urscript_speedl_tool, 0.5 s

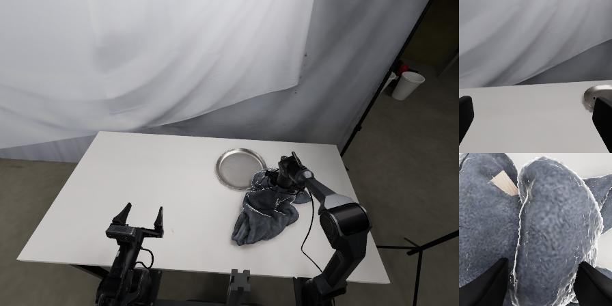R 254 786 482, 13 97 21, 86 0 -50, 53. L -259 662 310, 9 -1 100, 99 6 -9, 100. Camera 894, 2 76 65, 100 -3 0

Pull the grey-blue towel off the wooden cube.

speedl(in_tool([-0.004, 0.021, -0.003, 0.01, 0.01, -0.01]), a=5) # right
rq_move(255) # right
speedl(in_tool([0.000, 0.000, 0.000, 0.00, 0.00, 0.00]), a=5) # left
rq_move(0) # left
